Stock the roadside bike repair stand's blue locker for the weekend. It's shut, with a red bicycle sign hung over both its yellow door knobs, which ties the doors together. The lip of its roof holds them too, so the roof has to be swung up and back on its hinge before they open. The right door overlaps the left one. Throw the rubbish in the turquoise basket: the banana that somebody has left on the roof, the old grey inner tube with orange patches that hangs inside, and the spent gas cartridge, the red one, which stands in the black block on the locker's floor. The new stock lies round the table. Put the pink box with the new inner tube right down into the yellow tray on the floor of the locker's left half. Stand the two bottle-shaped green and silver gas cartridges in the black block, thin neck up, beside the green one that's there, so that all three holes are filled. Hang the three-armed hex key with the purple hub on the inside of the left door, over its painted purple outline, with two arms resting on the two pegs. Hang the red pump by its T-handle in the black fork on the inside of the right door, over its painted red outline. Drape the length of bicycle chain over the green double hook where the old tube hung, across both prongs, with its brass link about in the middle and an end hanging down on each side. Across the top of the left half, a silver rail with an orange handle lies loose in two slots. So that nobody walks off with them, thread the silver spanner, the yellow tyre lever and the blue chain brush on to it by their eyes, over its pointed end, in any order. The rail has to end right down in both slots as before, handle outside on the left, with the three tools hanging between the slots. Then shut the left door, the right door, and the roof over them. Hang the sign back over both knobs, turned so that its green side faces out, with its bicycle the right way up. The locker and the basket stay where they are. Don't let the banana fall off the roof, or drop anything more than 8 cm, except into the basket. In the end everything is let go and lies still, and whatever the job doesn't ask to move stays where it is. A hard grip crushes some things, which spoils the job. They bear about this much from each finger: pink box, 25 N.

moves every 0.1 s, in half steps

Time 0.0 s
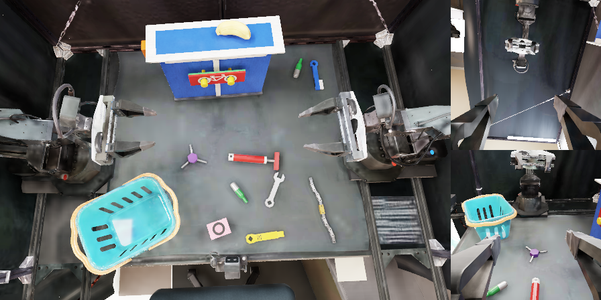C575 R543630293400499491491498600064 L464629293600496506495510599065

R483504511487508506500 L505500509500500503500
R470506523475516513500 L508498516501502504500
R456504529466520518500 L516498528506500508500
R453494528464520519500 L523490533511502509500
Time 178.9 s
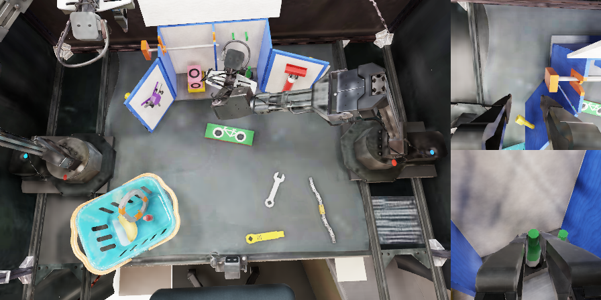C575 R510678366522541589597499477009 L433633359500600500600500510033

R507520499
R506518498
R507524499
R500500500
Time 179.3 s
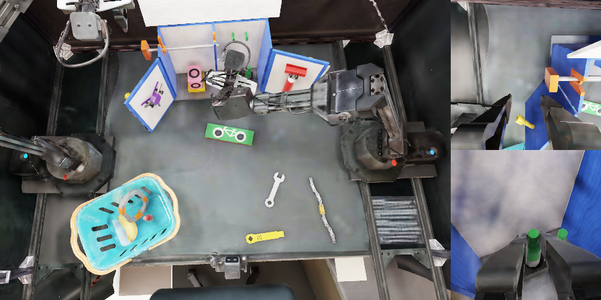C575 R511678366522540589597499476009 L433633359500600500600500510033

R500500500
hold
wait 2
R500496500
R499490498
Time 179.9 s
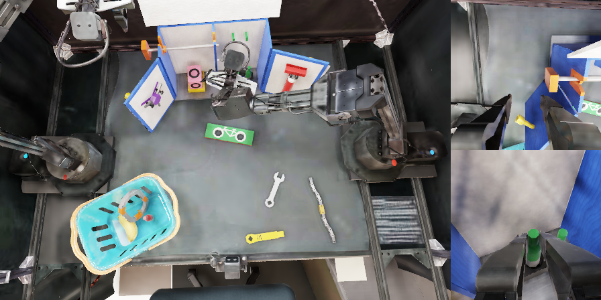C575 R511678366522540589597498476009 L433633359500600500600500510033

R500484500
R499480498
R499476498
R500476497
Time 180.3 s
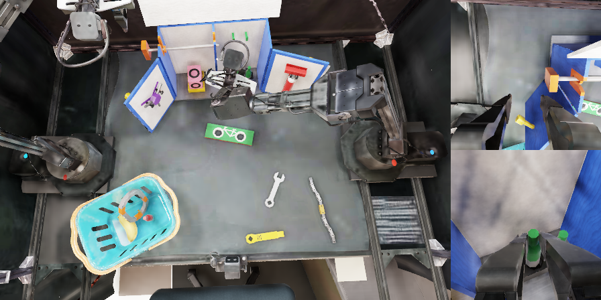C575 R510678366522540589597497477009 L433633359500600500600500510033

R502478499
R502480499
R503478497
R503482495
R503482495
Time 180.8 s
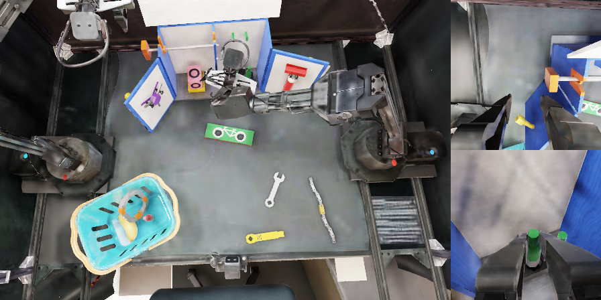C575 R510677366523540589597497477009 L433633359500600500600500510033

R502484493
R502484493
R503486495
R503486495
R502488496
R502494496
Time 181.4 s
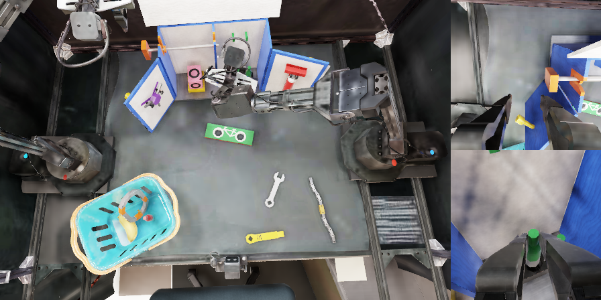C575 R511675366522541589597498476009 L433633359500600500600500510033

R502500496
R500508497
R500512500
R500516500
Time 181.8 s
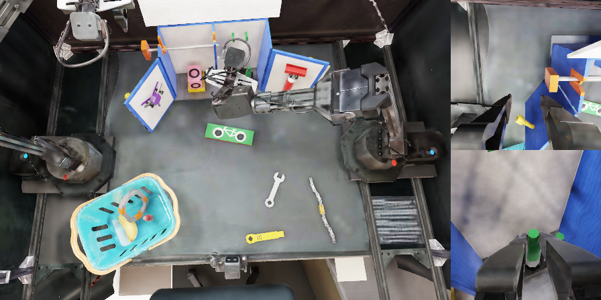C575 R511675365522541589597499476009 L433633359500600500600500510033

R500520500
R500524500
R501524502
R501530502
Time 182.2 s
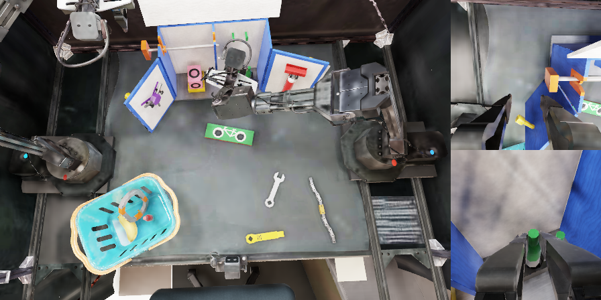C575 R511676365522541589597500476009 L433633359500600500600500510033

R501532502
R500532500
R501532502
R501532502
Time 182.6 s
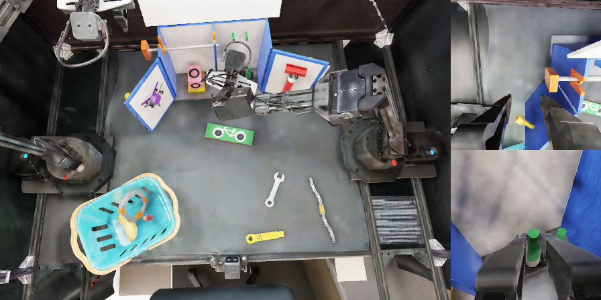C575 R511678366522541589597500476009 L433633359500600500600500510033

R500532500
R502536499
R500540500
R500540500
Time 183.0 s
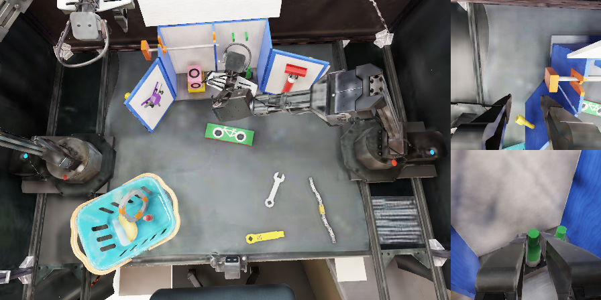C575 R511680366523540589597500476009 L433633359500600500600500510033

R496532498
R499524498
R499520498
R497522497
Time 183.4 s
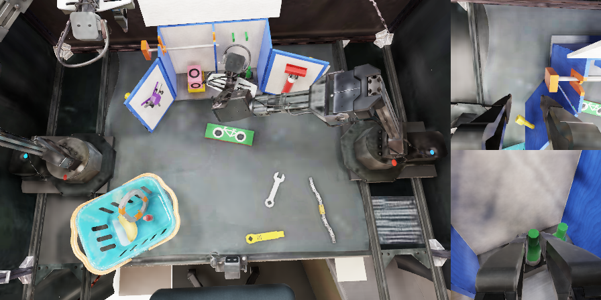C575 R511681366523540589597499476009 L433633359500600500600500510033

R499522498
R499516498
R497508497
R499504498
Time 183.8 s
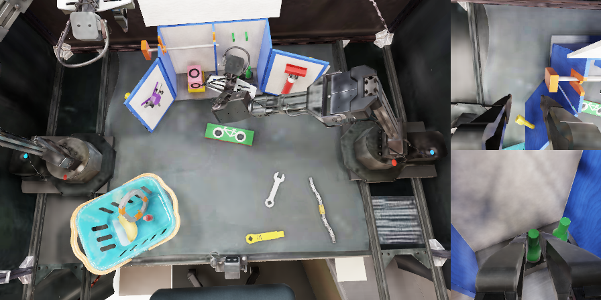C575 R511683366523541589597498476009 L433633359500600500600500510033

hold
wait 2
R499500498500500500514
R499502498500498500510
R499500498500498500507
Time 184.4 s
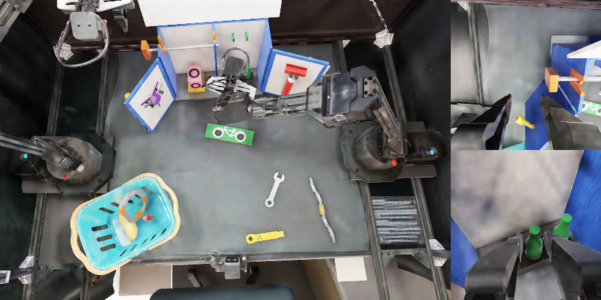C575 R510684365521541589597499477019 L433633359500600500600500510033

R503498503
R506498508
R506496508
R498486486
R493474467
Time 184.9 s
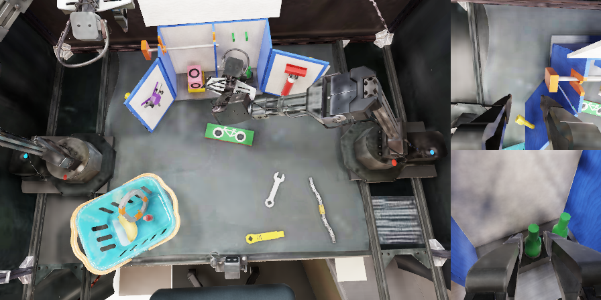C575 R510684365522540589597498477019 L433633359500600500600500510033

R486466449
R477460438
R478434427488490510500
R480408420477482514500
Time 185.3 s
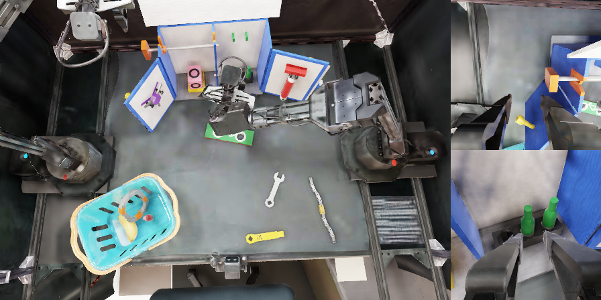C575 R509678354520544588598497480019 L433633359500600500600500510033

R497382434471480519500
R512378451470480520500
R529372478471484524500
R539374496472488526500
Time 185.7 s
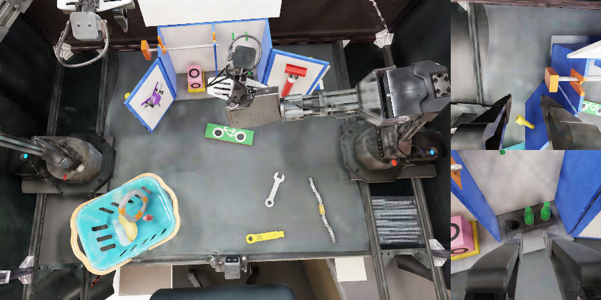C575 R510656345503560580599506491019 L433633359500600500600500510033

R551380515475492526505
R560386528478494526505
R569398542479498525505
R572406549482500525500
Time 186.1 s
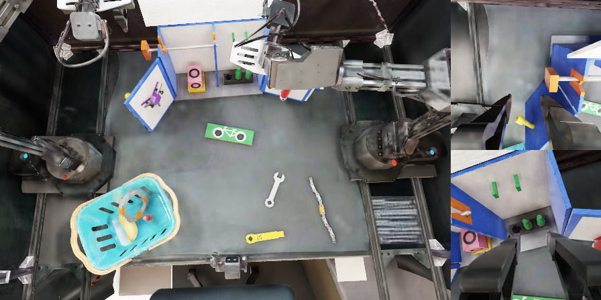C575 R520639349492569572598519493024 L433633359500600500600500510033

R570434553485502520500
R566456551487504513500
R559472549489504509500
R537484535494502505500
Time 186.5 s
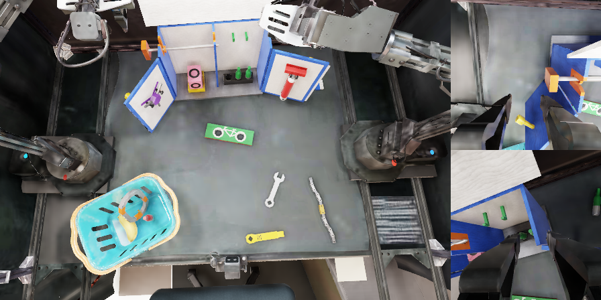C575 R533628359487573567595528489025 L433633359500600500600500510033

R538496536494504505500
R545508541491504502500
R558510553490508501500
R542508541493508501500
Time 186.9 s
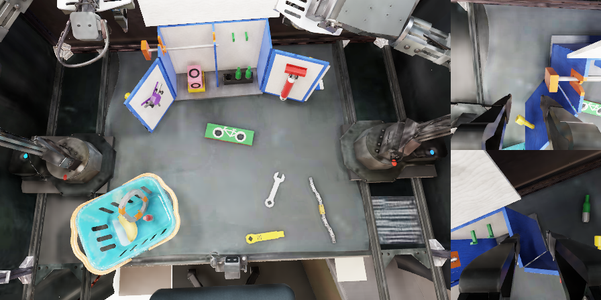C575 R542628366488576564594529483025 L433633359500600500600500510033

R538520536493506498500
R538534539489504496500
R549542550488508495500
R535530539490506498500
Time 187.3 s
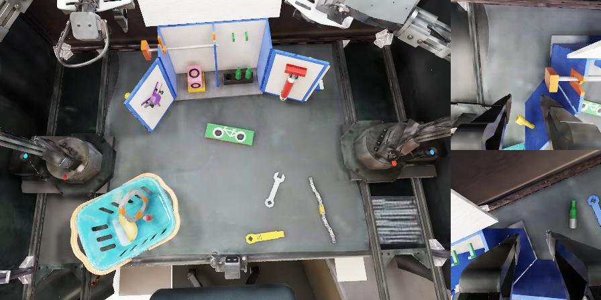C575 R550633372493580560594526478025 L433633359500600500600500510033

R530540533488504495500
R531552534485504494500
R540566542484506493500
R528552534488504495500
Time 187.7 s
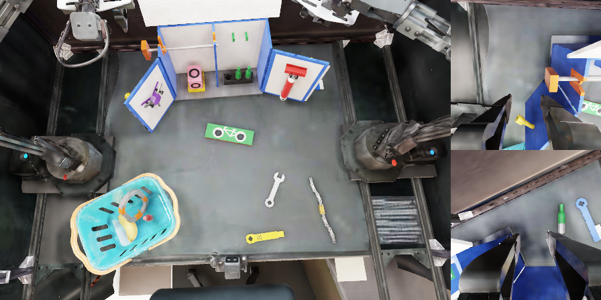C575 R557639378497584554594521473025 L433633359500600500600500510033

R523556528485502494500
R523568528482502494500
R531580534478504492500
R522558526485504494500
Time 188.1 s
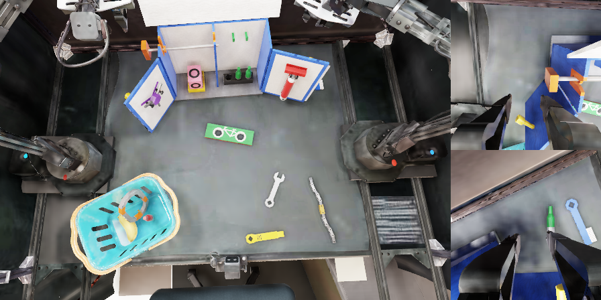C575 R561649382501589546594515470025 L433633359500600500600500510033

R518560522483502496500
R517570520482500497500
R525584524478500495500
R521562519485502497500
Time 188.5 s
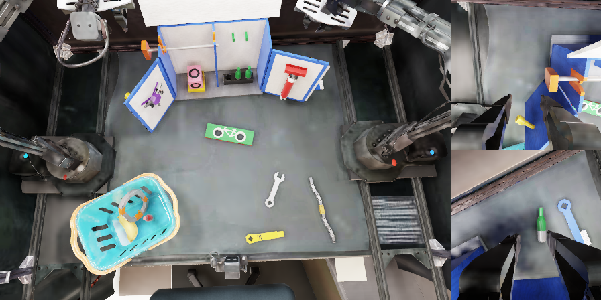C575 R565660385503593537594509468025 L433633359500600500600500510033

R514564514483500498500
R512576511479498499500
R513584513477500498500
R513564513484502500500
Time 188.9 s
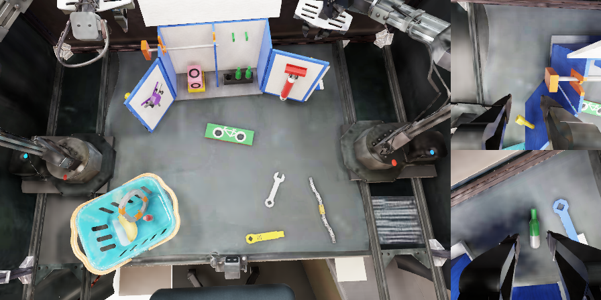C575 R568671387504596527595505468025 L433633359500600500600500510033

R507556505486500502500
R501552502486498502500
R503550500487498500500
R501544502490498501500
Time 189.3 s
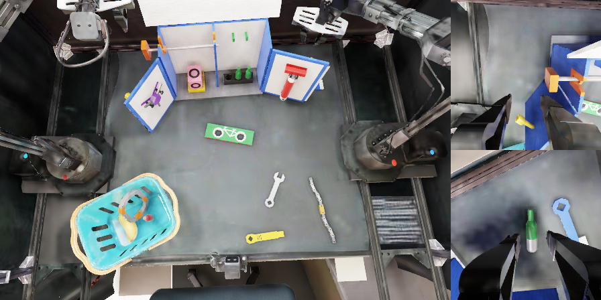C575 R568678386504598520595503469025 L433633359500600500600500510033

R501536502490500501500
R501530502493500501500
R501528502493500501500
R501526502493500501500
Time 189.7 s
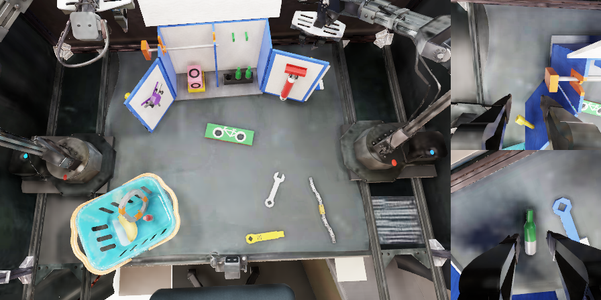C575 R568682386504599516595501470025 L433633359500600500600500510033

R501526502494500502500
R500524503494500502500
R500518503
R501516502
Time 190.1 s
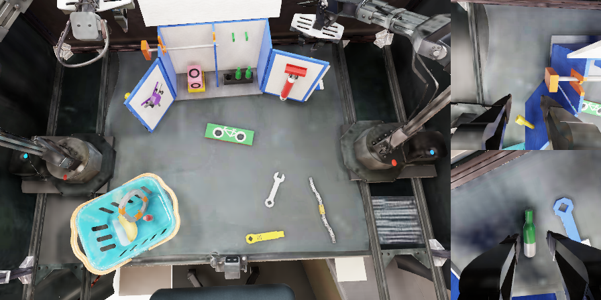C575 R568684386504599514595501470025 L433633359500600500600500510033

R501510504
R501508504
R500508503
R503508503
R500506503
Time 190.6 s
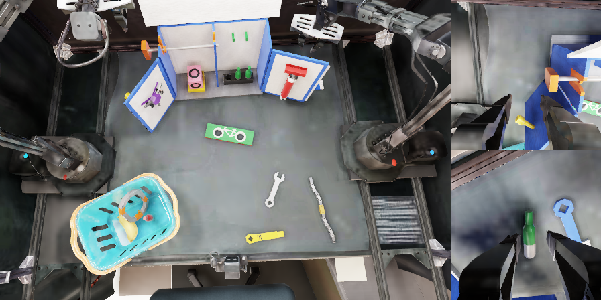C575 R569685386503599513595501470025 L433633359500600500600500510033

R498504501
hold
hold
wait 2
R496526495
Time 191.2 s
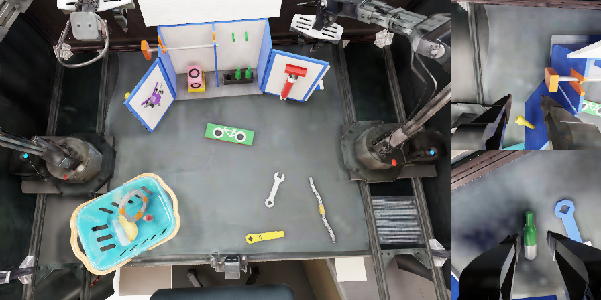C575 R568686386503599513595501470025 L433633359500600500600500510033

R494546492
R493556488
R492536491
R494530492
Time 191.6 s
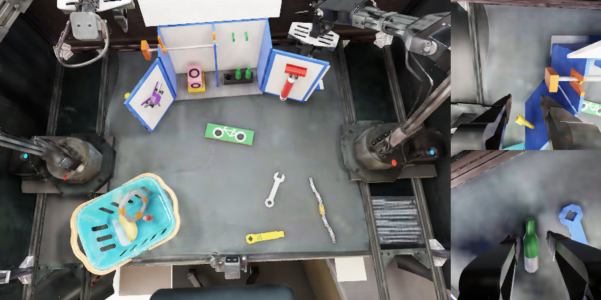C575 R568694386503599513595501469025 L433633359500600500600500510033

R495530494
R496530495
R496526495
R496522495
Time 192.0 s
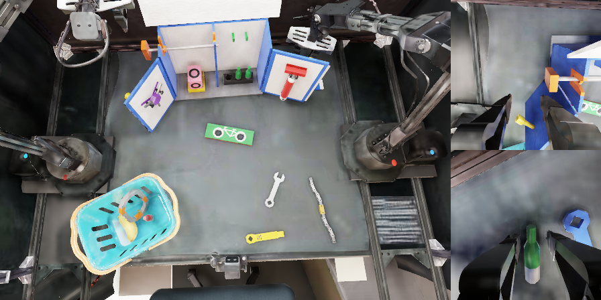C575 R568698386503599513595501470025 L433633359500600500600500510033

R495520494
R495518494
R496518495
R496514495
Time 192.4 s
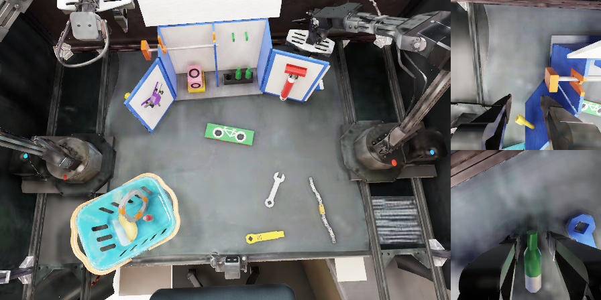C575 R568701386503599513595501470025 L433633359500600500600500510033

R496510495
R496504495
R496502495
R496500495
R496500495
